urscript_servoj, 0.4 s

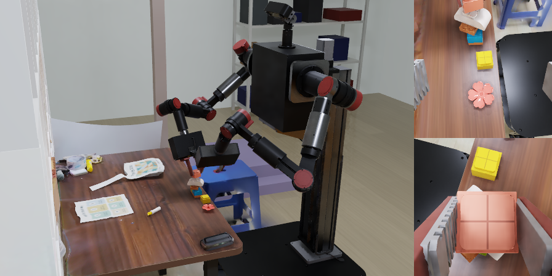R joints 143 -94 -119 -61 52 100 -68, 376 -22 103, -13 48 -87, 97 26 0, 31. L joints -117 -70 129 -114 -65 86 38, 369 140 183, -7 -68 -73, -100 10 0, 69. Camera 946 1676 904, -32 -88 -34, -94 34 0
servoj([2.5015, -1.6412, -2.0752, -1.0633, 0.9018, 1.7499, -1.1848]) # right
rq_move(143) # right
servoj([-2.0432, -1.2235, 2.2573, -1.9855, -1.1364, 1.5022, 0.6648]) # left
rq_move(4) # left

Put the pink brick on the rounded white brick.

servoj([2.4883, -1.6383, -2.0797, -1.0680, 0.9009, 1.7377, -1.1880]) # right
rq_move(184) # right
rq_move(5) # left
